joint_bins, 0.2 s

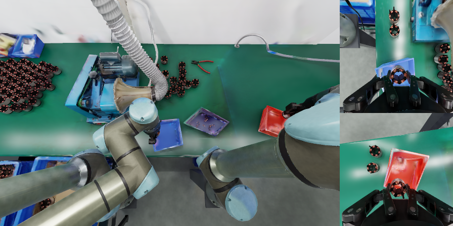R joints 30 -77 110 -124 -90 -50, 375 -637 112, 0 1 -100, 17 99 1, 50. L joints 34 -110 139 -119 -91 35, 277 79 123, 0 -1 -100, 100 1 0, 50. Camera 150 6 788, 32 0 -95, 0 -100 0

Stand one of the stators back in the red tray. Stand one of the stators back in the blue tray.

129 130 132 122 128 129 101 126 134 130 120 128 126 101
